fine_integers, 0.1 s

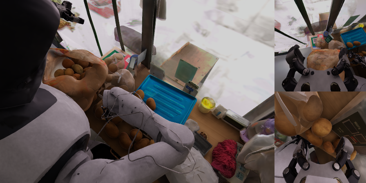R 283 -9 95, 3 11 -99, 64 -77 -7, 107. L 460 350 489, 79 -21 -57, -26 -97 1, 120. Camera 60 -326 958, 42 33 -85, 61 -79 0
28272,-863,9535,-28631,-10328,-1018,10743,46024,34956,48905,26576,-3409,13848,12020

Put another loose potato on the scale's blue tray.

28033,-453,6882,-28606,-10307,-895,10064,46024,34956,48905,26576,-3409,13848,12020
